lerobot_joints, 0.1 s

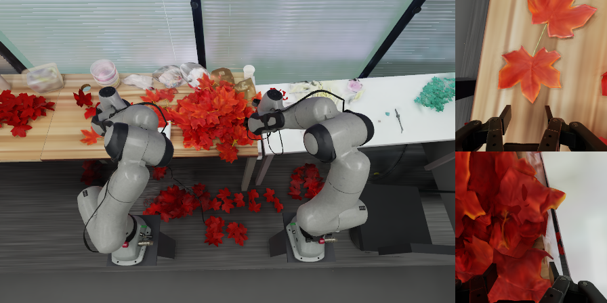R joints 7 23 15 -128 4 155 26, 526 -195 61, 4 14 -99, -18 -97 -15, 73. L joints 121 -45 -115 -128 -49 137 -60, 511 527 67, -3 17 -99, 99 17 0, 52. Camera -175 -14 1323, 41 -3 -91, -2 -100 2
{"right_j1.pos": 6.7, "right_j2.pos": 23.2, "right_j3.pos": 14.6, "right_j4.pos": -128.3, "right_j5.pos": 4.4, "right_j6.pos": 155.2, "right_j7.pos": 26.4, "right_grip.pos": 83, "left_j1.pos": 121.4, "left_j2.pos": -45.3, "left_j3.pos": -115.2, "left_j4.pos": -128.4, "left_j5.pos": -49.3, "left_j6.pos": 137.1, "left_j7.pos": -60.1, "left_grip.pos": 59}

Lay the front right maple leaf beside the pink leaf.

{"right_j1.pos": 6.8, "right_j2.pos": 23.5, "right_j3.pos": 14.5, "right_j4.pos": -127.9, "right_j5.pos": 4.3, "right_j6.pos": 155.4, "right_j7.pos": 26.5, "right_grip.pos": 66, "left_j1.pos": 121.4, "left_j2.pos": -45.8, "left_j3.pos": -115.2, "left_j4.pos": -128.0, "left_j5.pos": -49.4, "left_j6.pos": 137.2, "left_j7.pos": -60.2, "left_grip.pos": 59}
